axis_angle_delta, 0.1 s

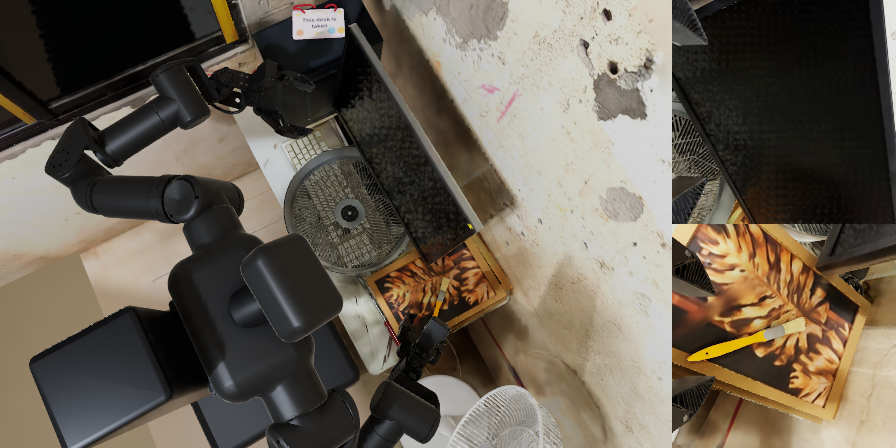R 330 -192 147, 51 25 -82, 45 -89 1, 73. L 312 383 349, 76 -43 -49, -49 -87 0, 108. Camera 107 -108 1475, 10 20 -98, 89 -46 0

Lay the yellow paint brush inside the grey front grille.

right position: 0.8 0.7 0.0; rotation: 0.08 0.03 1.00 2.5; gripper: 6.7
left position: 0.5 1.8 2.5; rotation: -0.03 0.02 -1.00 0.5
